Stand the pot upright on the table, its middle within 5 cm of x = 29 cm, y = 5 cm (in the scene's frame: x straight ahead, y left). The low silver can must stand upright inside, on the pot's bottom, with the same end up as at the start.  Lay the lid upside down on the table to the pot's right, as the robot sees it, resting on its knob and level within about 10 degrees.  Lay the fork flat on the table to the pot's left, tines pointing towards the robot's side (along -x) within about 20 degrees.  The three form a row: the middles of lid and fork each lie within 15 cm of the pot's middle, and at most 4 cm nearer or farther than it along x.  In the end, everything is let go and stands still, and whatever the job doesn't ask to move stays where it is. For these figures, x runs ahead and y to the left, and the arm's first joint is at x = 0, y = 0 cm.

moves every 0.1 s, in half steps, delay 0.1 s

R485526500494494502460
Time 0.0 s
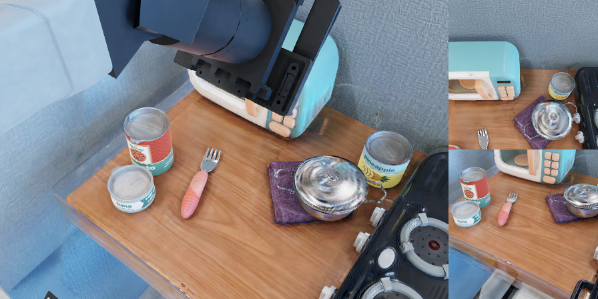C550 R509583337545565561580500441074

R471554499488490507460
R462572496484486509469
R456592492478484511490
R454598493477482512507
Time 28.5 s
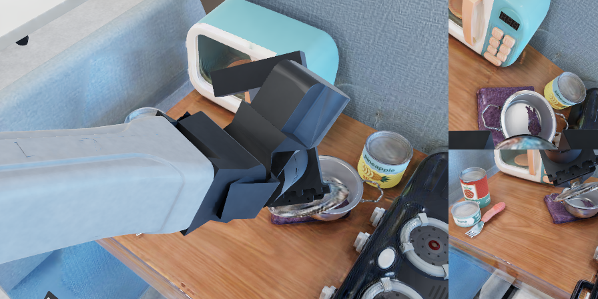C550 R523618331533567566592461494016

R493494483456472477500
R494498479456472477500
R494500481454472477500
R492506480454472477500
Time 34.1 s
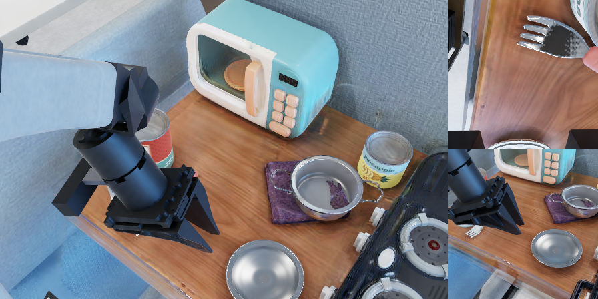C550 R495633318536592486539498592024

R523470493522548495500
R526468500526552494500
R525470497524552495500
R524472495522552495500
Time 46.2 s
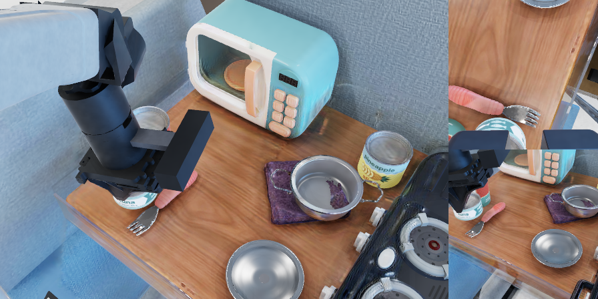C550 R469630335520598495463503407003

R554474478507500497497
R553472481507498497497
R563470479507498497497
R581468476509502496497
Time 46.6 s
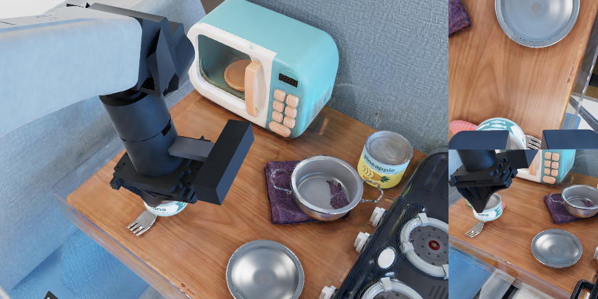C550 R479629331519598493458502409003

R556468488511498496497
R559464502510496494497
R568462509512498493497
R589460512512502493497
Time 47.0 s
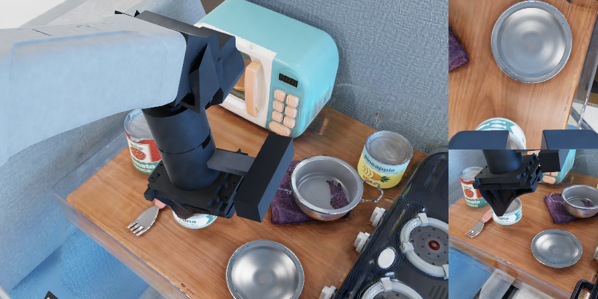C550 R491627328520598493454503411003

R564470509509500494497
R562476516507498495497
R570474524507498495497
R588472527509502494497
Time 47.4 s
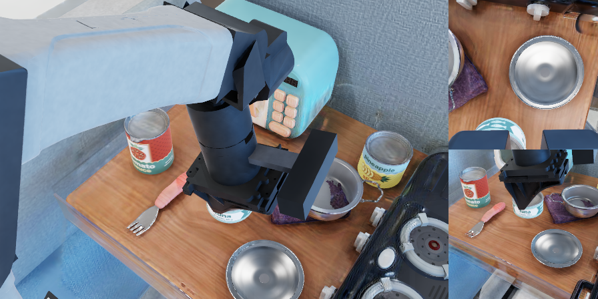C550 R501626329520598493452504412003

R562472520509500494497
R562472520507500495497
R570472524507502495497
R581472525507504495497
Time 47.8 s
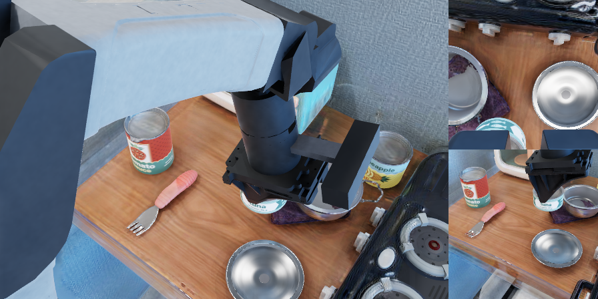C550 R514625333522597493449506414003

R560474515505502496497
R548474513506500498497
R544474513506500498497
R546476514505502496497
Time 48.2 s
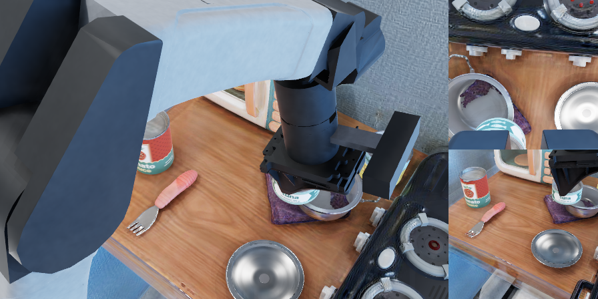C550 R521624335522597493447506415003

R537476511
R530476510
R526476507
R526476507
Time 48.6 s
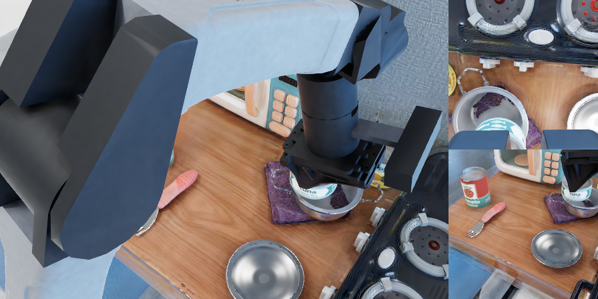C550 R526624336522597493446506416003

R526478505506500498497
R524478506
R524478506
R517478504
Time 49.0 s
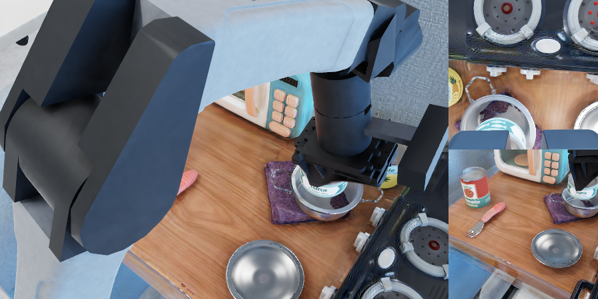C550 R529624337523597493445506416003

R510478504
R508478503
R506478504
R506478504
